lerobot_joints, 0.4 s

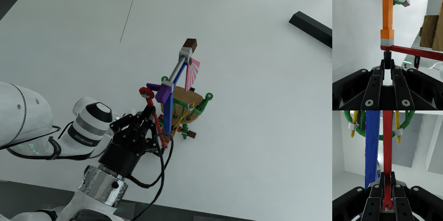R joints 67 9 17 -116 -85 79 -61, 335 73 353, 95 -31 -3, 30 95 -12, 11. L joints -22 7 -7 -148 -84 119 60, 304 52 47, -26 -85 -46, -11 -45 89, 14. Camera 140 8 756, 45 5 -89, 14 -99 1
{"right_j1.pos": 66.6, "right_j2.pos": 8.7, "right_j3.pos": 17.1, "right_j4.pos": -115.6, "right_j5.pos": -85.3, "right_j6.pos": 79.2, "right_j7.pos": -60.6, "right_grip.pos": 13, "left_j1.pos": -21.8, "left_j2.pos": 6.8, "left_j3.pos": -6.8, "left_j4.pos": -147.9, "left_j5.pos": -83.9, "left_j6.pos": 119.3, "left_j7.pos": 60.4, "left_grip.pos": 16}

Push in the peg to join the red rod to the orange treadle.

{"right_j1.pos": 66.6, "right_j2.pos": 8.7, "right_j3.pos": 17.2, "right_j4.pos": -115.4, "right_j5.pos": -85.1, "right_j6.pos": 79.1, "right_j7.pos": -60.6, "right_grip.pos": 31, "left_j1.pos": -21.8, "left_j2.pos": 6.1, "left_j3.pos": -6.9, "left_j4.pos": -148.9, "left_j5.pos": -84.1, "left_j6.pos": 119.2, "left_j7.pos": 60.6, "left_grip.pos": 31}
